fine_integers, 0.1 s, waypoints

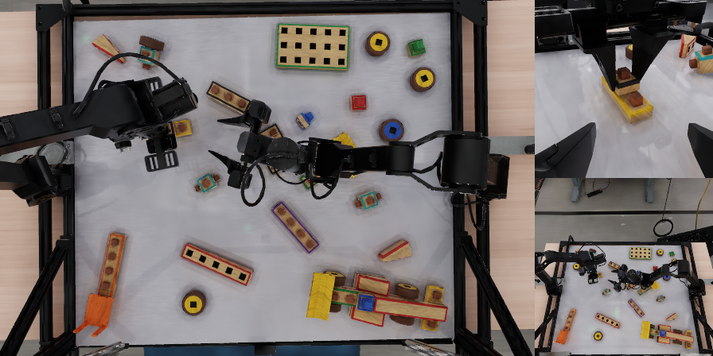R 90 91 58, 29 91 -29, 96 -29 2, 61. L 111 206 31, 1 -3 -100, -98 -19 -1, 31. Camera 0 -11 858, 0 0 -100, -1 -100 0
8959,9123,5802,-16679,-12482,-12506,6122,11090,20560,3141,24157,-19857,416,3052

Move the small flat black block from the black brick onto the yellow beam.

8953,9104,5768,-16681,-12454,-12487,6170,10983,20686,2579,24199,-19825,362,0
